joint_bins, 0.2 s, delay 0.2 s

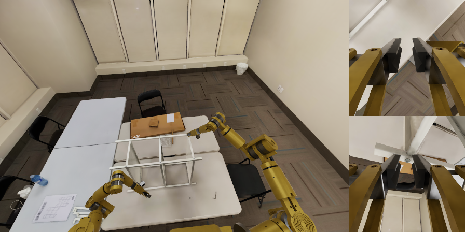R joints 8 79 25 -44 61 82 -157, 681 -119 531, 52 21 -83, -36 93 1, 19. L joints 40 65 -49 -116 -69 111 -42, 323 245 300, -4 -32 -95, -65 -71 26, 17. Camera -43 52 1480, 70 -5 -71, -9 -100 -2

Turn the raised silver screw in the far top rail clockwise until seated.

125 118 128 114 132 120 122 56 128 128 128 128 128 128 128 49
